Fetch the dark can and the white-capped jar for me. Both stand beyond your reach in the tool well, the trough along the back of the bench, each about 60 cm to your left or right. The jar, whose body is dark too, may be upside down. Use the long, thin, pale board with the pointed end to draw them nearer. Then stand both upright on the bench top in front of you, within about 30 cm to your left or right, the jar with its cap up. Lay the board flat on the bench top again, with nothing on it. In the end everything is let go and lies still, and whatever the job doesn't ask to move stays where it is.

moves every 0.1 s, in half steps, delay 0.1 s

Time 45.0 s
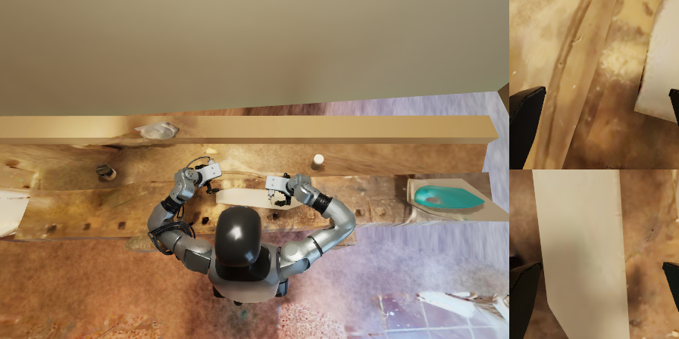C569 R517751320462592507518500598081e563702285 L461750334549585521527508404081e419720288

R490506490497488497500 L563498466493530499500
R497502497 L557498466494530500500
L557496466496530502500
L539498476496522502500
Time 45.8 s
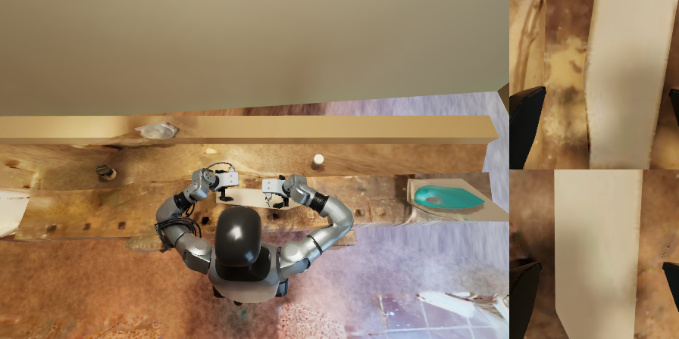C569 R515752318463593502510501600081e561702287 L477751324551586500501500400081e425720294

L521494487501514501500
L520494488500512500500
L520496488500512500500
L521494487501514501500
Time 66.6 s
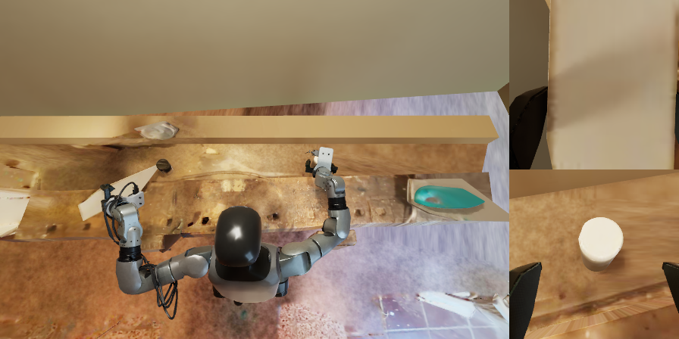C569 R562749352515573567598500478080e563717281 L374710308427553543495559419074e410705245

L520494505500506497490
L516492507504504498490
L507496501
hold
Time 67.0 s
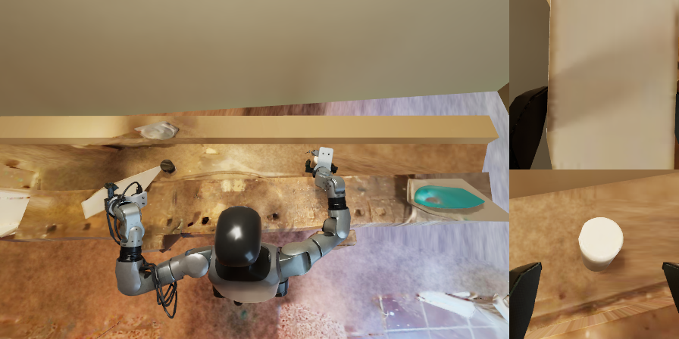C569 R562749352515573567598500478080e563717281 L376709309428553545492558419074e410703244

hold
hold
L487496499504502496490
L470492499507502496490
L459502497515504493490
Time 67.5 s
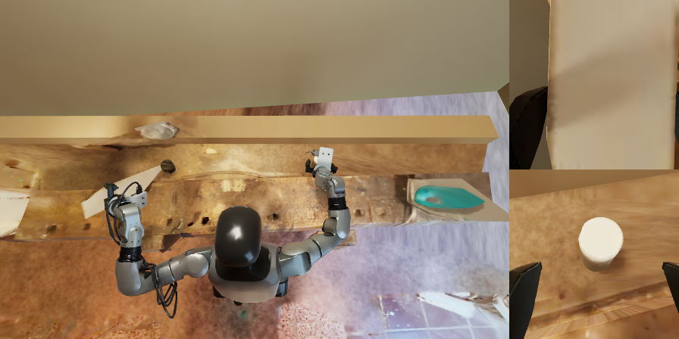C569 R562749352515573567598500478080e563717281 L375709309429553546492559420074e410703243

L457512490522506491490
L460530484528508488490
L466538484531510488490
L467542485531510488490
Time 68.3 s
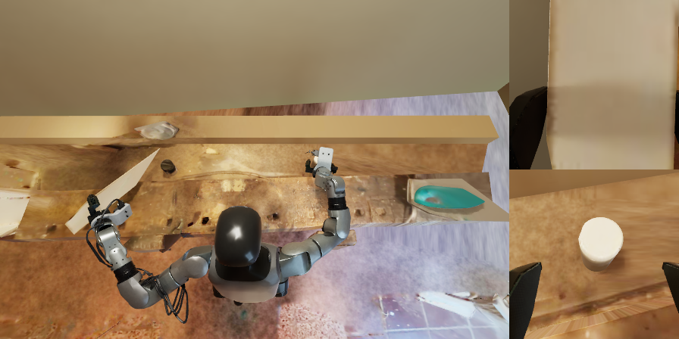C569 R562749352515573567598500478080e563717281 L361719303440539570496585448074e414715235

L492552512529514484490
L514556535525518480490
L528556549521518478490
L529546545515516481490
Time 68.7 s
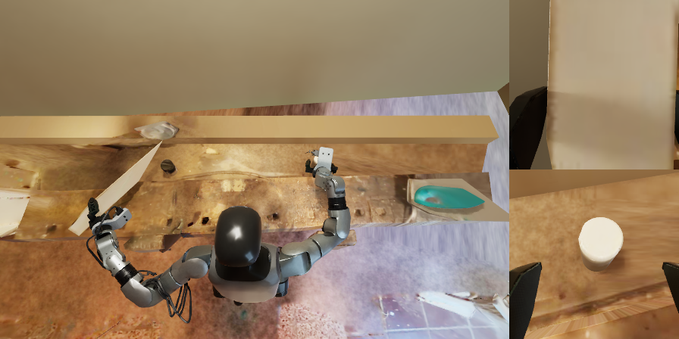C569 R562749352515573567598500478080e563717281 L361727307450532580501593463074e415720236

L538538547511516483490
L545532554509516481490
L552530564508518480490
L561522566505520480490
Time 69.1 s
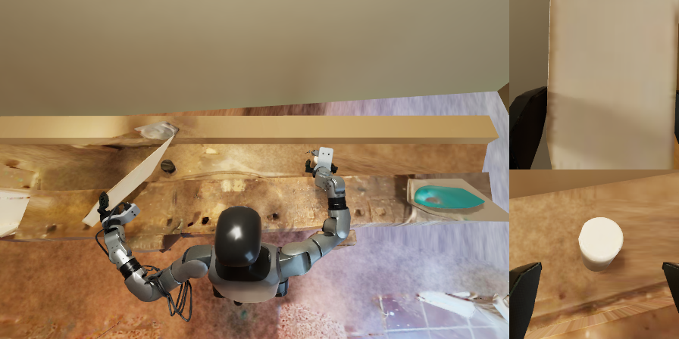C569 R562749352515573567598500478080e563717281 L367734316461532586508595468074e414724240

L565518565504520479490
L568516562501520479490
L574514559497520477490
L576512556494522478490
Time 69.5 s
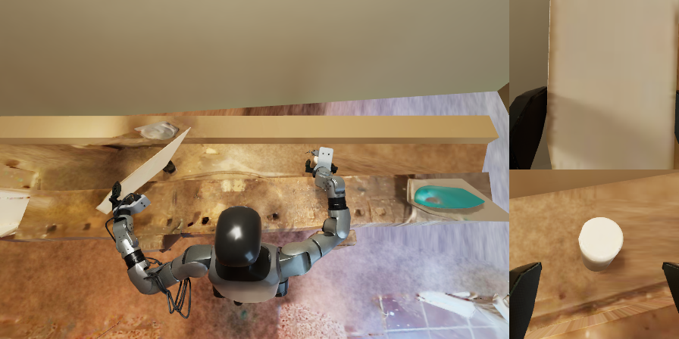C569 R562749352515573567598500478080e563717281 L377737326474536590516593468074e413726245

L579510553494522478490
L580510549492520479490
L583510543490520479490
L584510539488520480490
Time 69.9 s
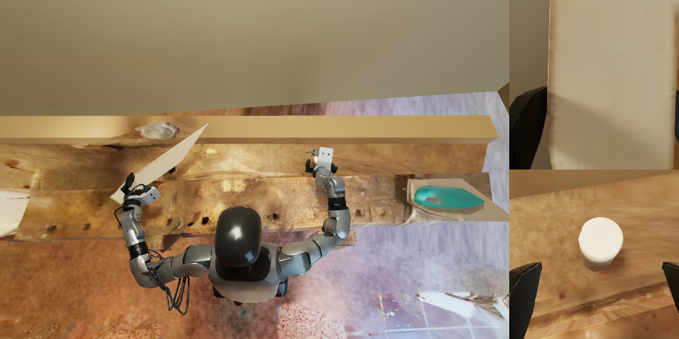C569 R562749352515573567598500478080e563717281 L389739334488542590523589461074e412726249

L587510533487520482490
L590510528484520482490
L590510525483520483490
L590510519483520483490
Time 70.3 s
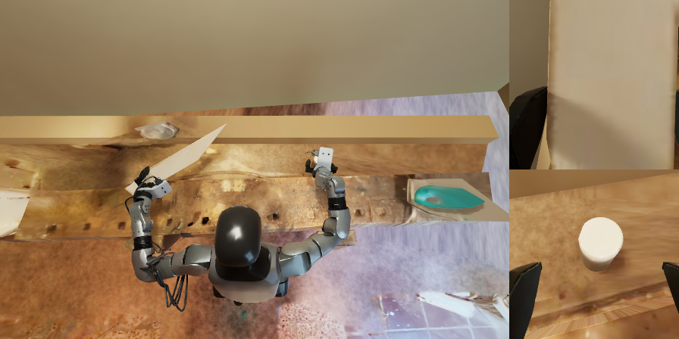C569 R562749352515573567598500478080e563717281 L403740340502550586527583451074e411725254

L594512512480520484490
L588512506480520484490
L588512501478520485490
L589514494476520485490
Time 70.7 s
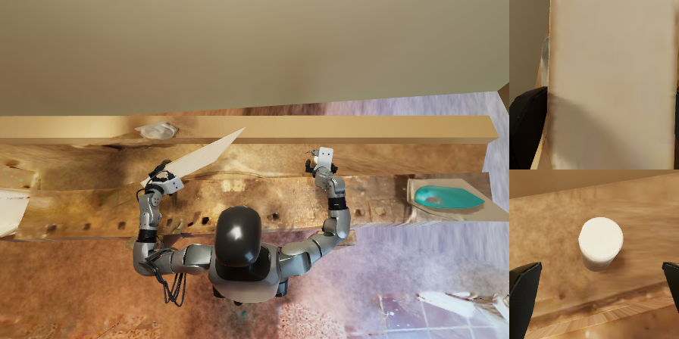C569 R562749352515573567598500478080e563717281 L417743342515559579529574439074e410723259

L583512491477518486490
L583514482476518488490e502498524
L584518475474518486490e502500524
L576516476477518489490
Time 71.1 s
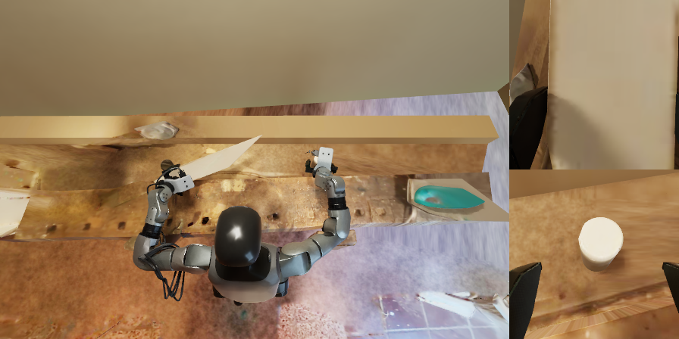C569 R562749352515573567598500478080e563717281 L429744340526567570527564428074e410722262

L573518467473518491490
L575516461471518489490
L568514463474516492490
L565514455472516492490
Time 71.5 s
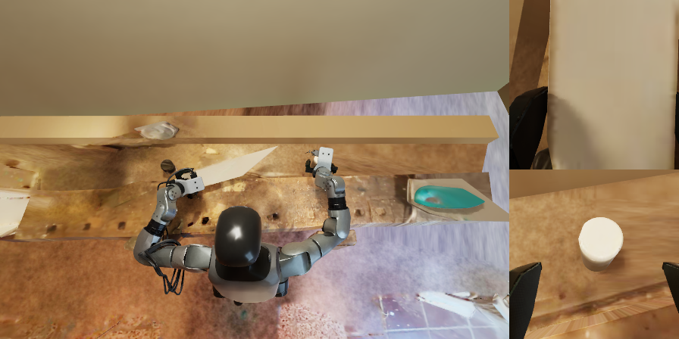C569 R562749352515573567598500478080e563717281 L441747335536574556524551417074e410721266

L565514446469518492490
L558512451473516494490
L555510445473516494490
L554506438469516495490
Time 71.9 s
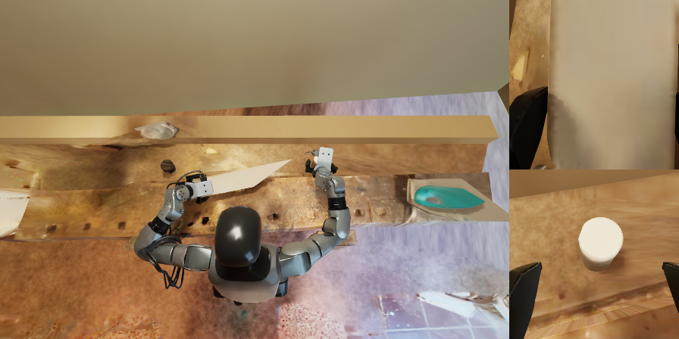C569 R562749352515573567598500478080e563717281 L452749327544581539517535408074e410719270

L547504445472514495490
L544504440470514496490
L542506430467516497490
L537504438473514496490
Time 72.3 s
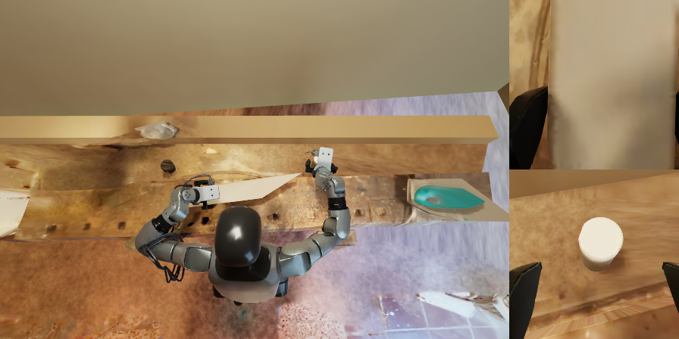C569 R562749352515573567598500478080e563717281 L459749318548584524512521403074e411719273

L533510440473512496490
L530514446474512498490
L524510457482510499490
L516520468486508500490
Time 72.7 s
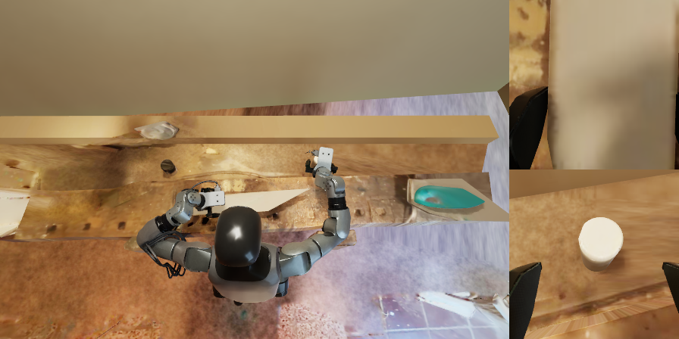C569 R562749352515573567598500478080e563717281 L465751308551586507505505400074e412719276

L511526477490506499490
L511526483493506499490
L507520493
L504516498
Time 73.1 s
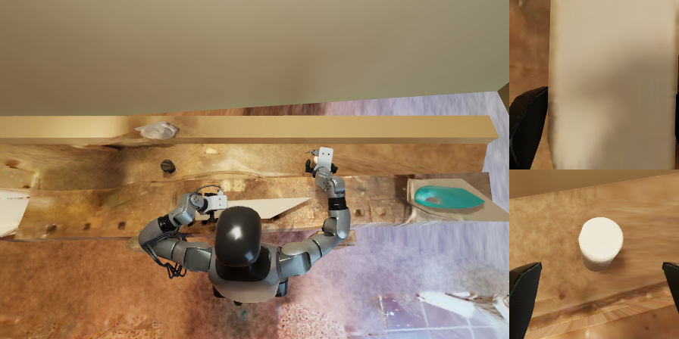C569 R562749352515573567598500478080e563717281 L466755305551586500503498400074e412721276

L503516500
L504516504e497494497
L504516504e497492497
L503516500
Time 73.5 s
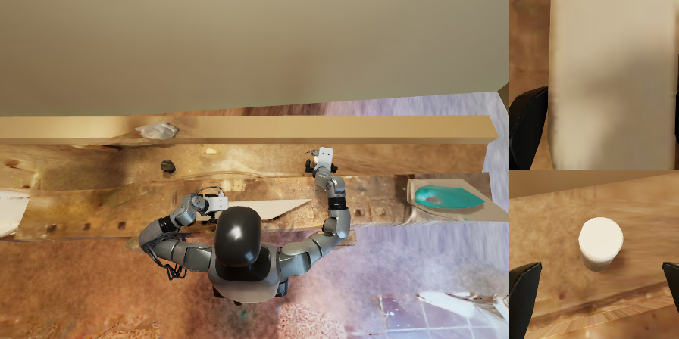C569 R562749352515573567598500478080e563717281 L466759305550586501503500400074e412721275

L506508497
L503504500
hold
L503498500501502499514
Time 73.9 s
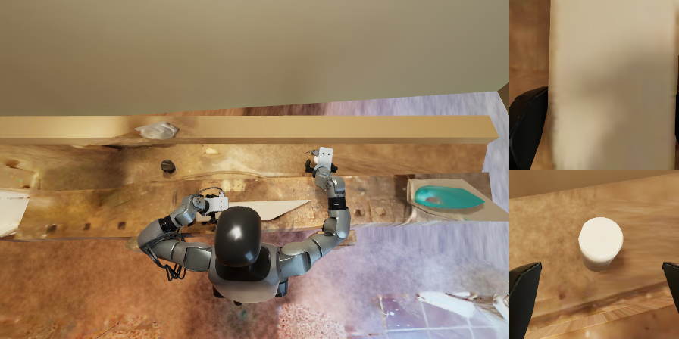C569 R562749352515573567598500478080e563717281 L466760305551586500503499400074e412721274

L503498503503502500509
L503498503503502500507
hold
hold
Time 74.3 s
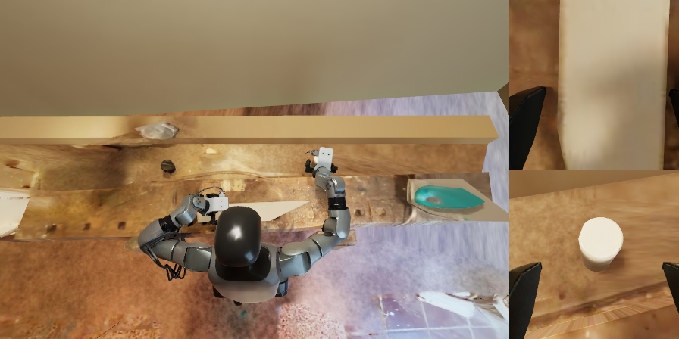C569 R562749352515573567598500478080e563717281 L467760305551586501502499400081e412721275

hold
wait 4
L493472504500494500500
L488444510501488499500
L475444518500476497500
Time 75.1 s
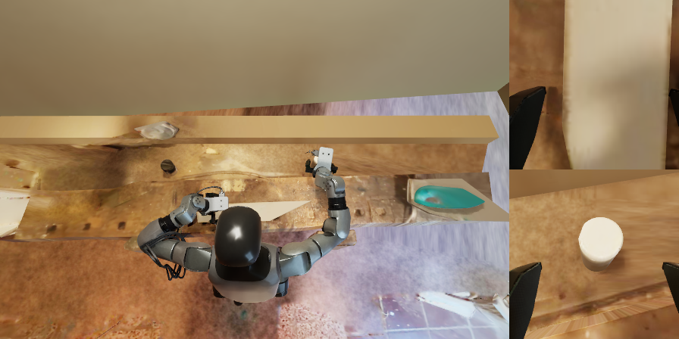C569 R562749352515573567598500478080e563717281 L466758306551586503503501400081e412720274

L467460521501466496500
L455482529501458496500
L450488541506452494500
L447492547507450496500
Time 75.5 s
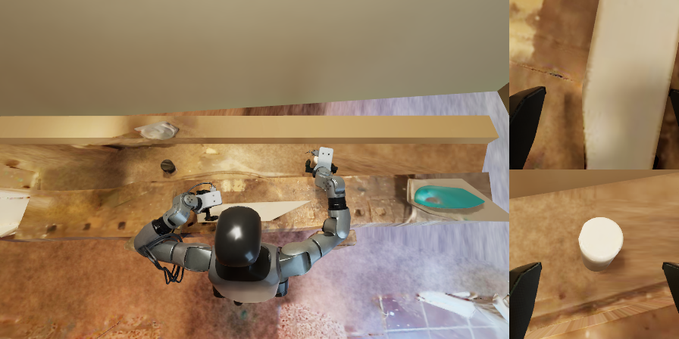C569 R562749352515573567598500478080e563717281 L459752310550585515526502403081e411719271

L449492545508450494500
L447494544507452496500e498508482
L444496541504450496500e498506484
L444496541504450496500
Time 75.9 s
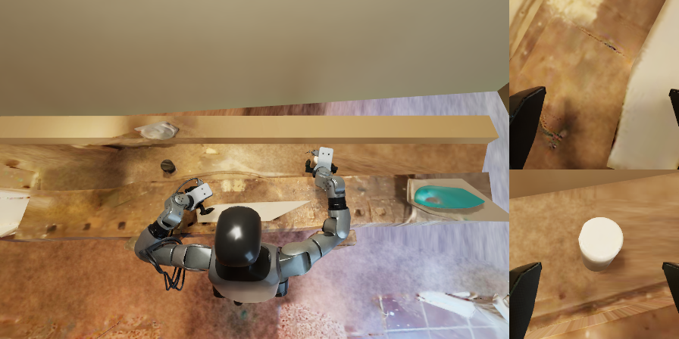C569 R562749352515573567598500478080e563717281 L450751318545583533552506415081e411722268

L446498539504450493500
L443500537503452494500
L443500537503450494500
L443500537504450496500
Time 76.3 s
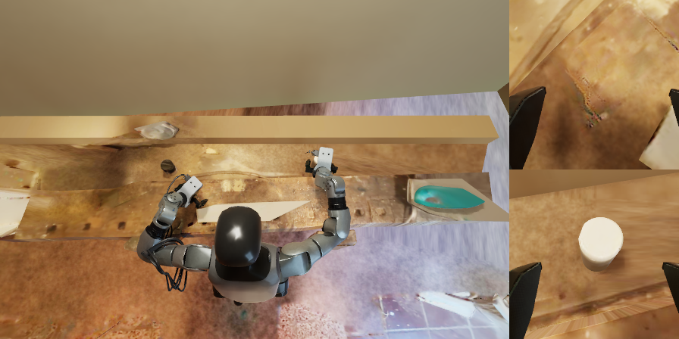C569 R562749352515573567598500478080e563717281 L441751325536580548574506433081e411724268

L443502534501450496500e509516511
L441504533501452496500e507512513
L446502531500452494500
L447502532503452494500
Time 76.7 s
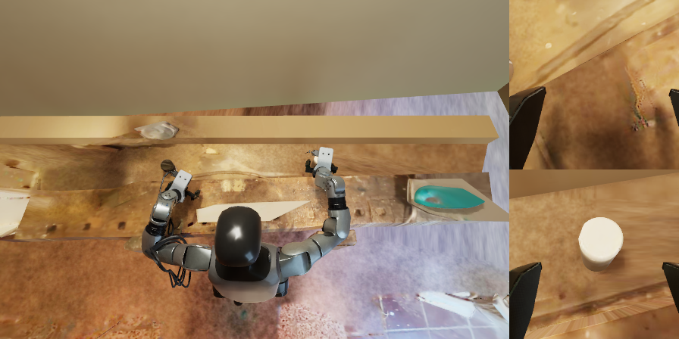C569 R562749352515573567598500478080e563717281 L431751332522577559591507458081e413728271

L446504531503454494500
L447506530501454493500
L447504532503454494500
L450504532501454493500
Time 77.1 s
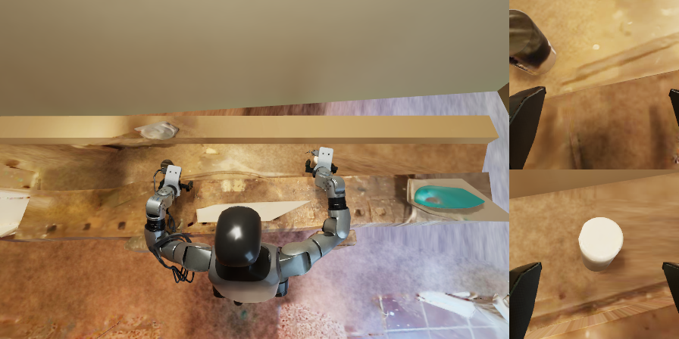C569 R562749352515573567598500478080e563717281 L422751338505575566599505486081e416730275

L451506531501454493500
L468504516500470494500
L471506513501474496500
L471502516503474497500e497492503
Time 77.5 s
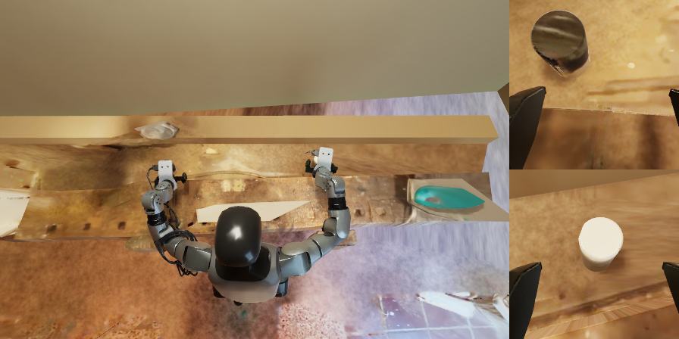C569 R562749352515573567598500478080e563717281 L415751342493574567600503506081e418732279

L471500522504472496500e496490504
L485498516501484496500
L492502512501488496500
L489500512501488499500
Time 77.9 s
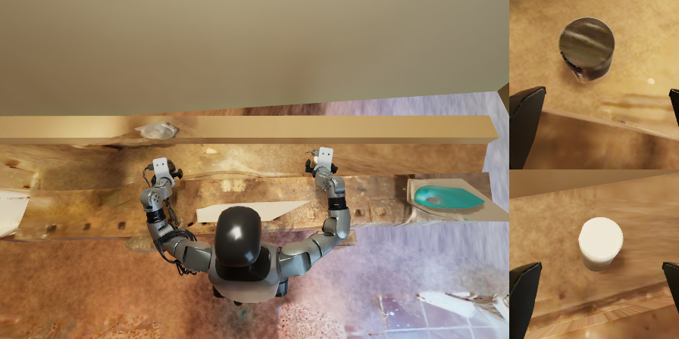C569 R562749352515573567598500478080e563717281 L410752345484573566598502521081e418730279

L489500512503488497500e494488500
L489500512501488499500e491486497
L492500512501488496500
L495502511501490496500
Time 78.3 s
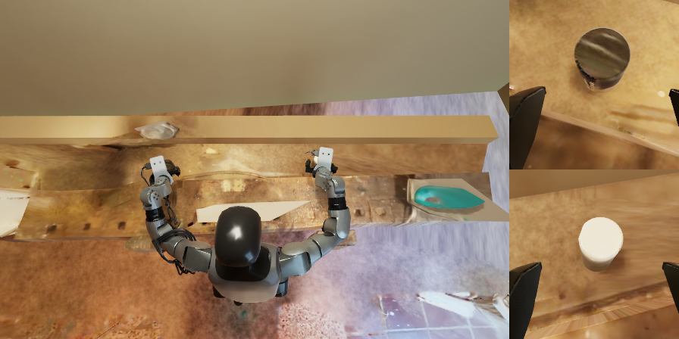C569 R562749352515573567598500478080e563717281 L407752347479573565596502529081e417729280

L492500512501490496500
L496500507501494499500
hold
hold
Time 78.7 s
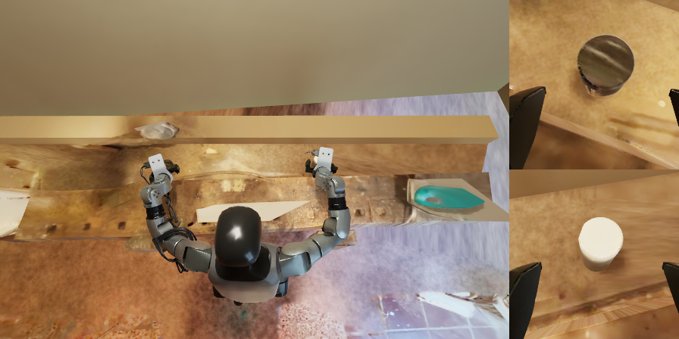C569 R562749352515573567598500478080e563718281 L406752348477573565594500534081e418729281

hold
hold
R503524511 L499524513
R505546524 L495546526
R512558531 L488560533
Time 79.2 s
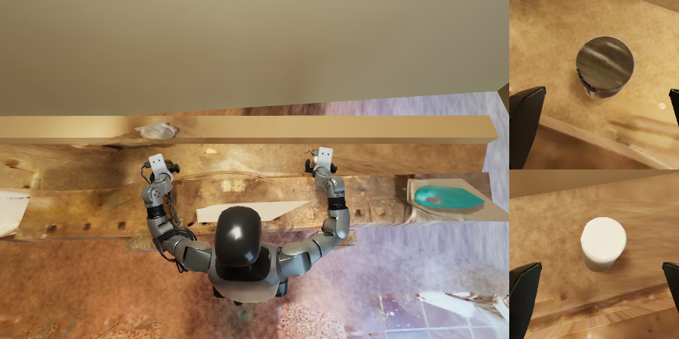C569 R562753353513574566598501479080e562718282 L406755350477572565594500534081e418729281

R513554532 L485558533
R515544531 L485546530
R512540528 L486540526
R512530522 L489530520
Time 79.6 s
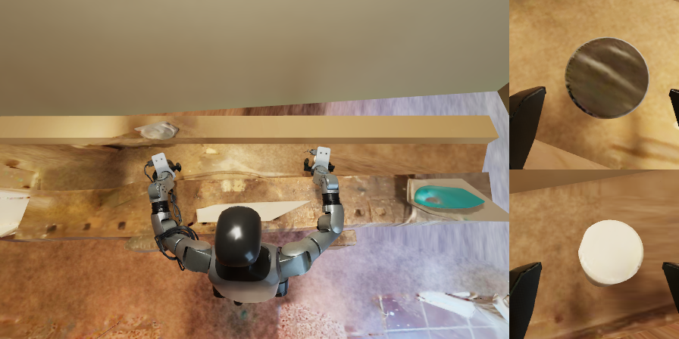C569 R563761359514573567598501479080e559720286 L404764356477573565594500534081e420730284

R510524518 L492526517
R509512511 L495514511
R506506506 L497506506
R501500501500498497460 L499500501500500500460
